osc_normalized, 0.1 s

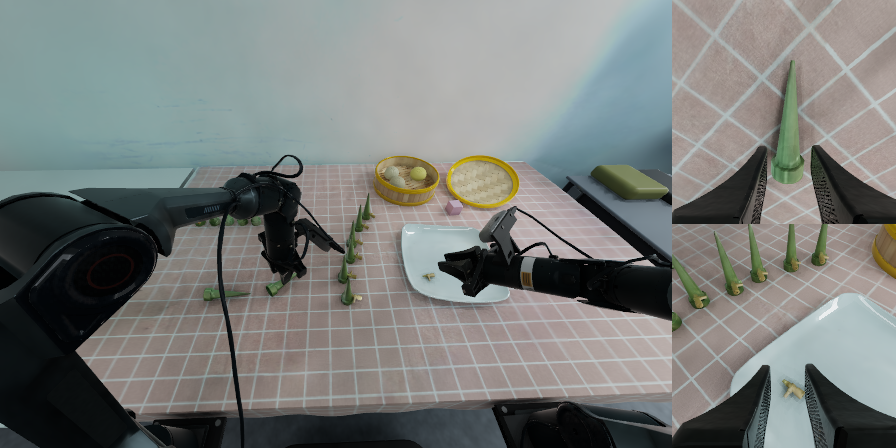R 281 -205 101, 59 54 -60, 67 -74 -1, 23. L 300 166 49, -10 13 -99, -73 -69 -2, 30. Camera 10 49 515, 69 -3 -72, -4 -100 0

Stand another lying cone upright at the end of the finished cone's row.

[0.000, 0.000, 0.000, 0.000, 0.000, 0.000, 0.53, 0.000, 0.000, 0.000, 0.001, 0.003, -0.002, 0.37]
